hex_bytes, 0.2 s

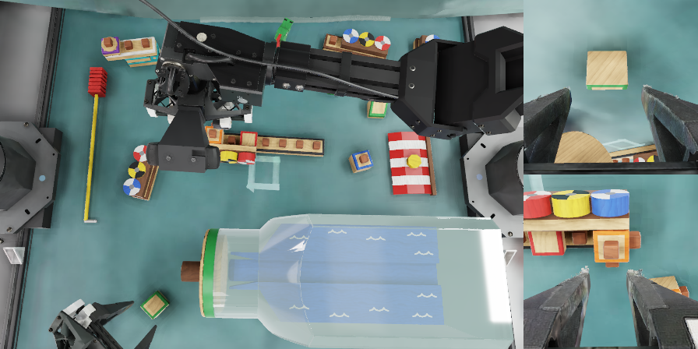R -82 559 208, 2 100 -3, -100 2 7, 25. L -196 613 -112, 34 87 36, -73 1 69, 49. Camera 667, 1 98 21, 100 -1 0

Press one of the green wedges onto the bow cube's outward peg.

8008008008008008009C47E37FA8D38008008003E9
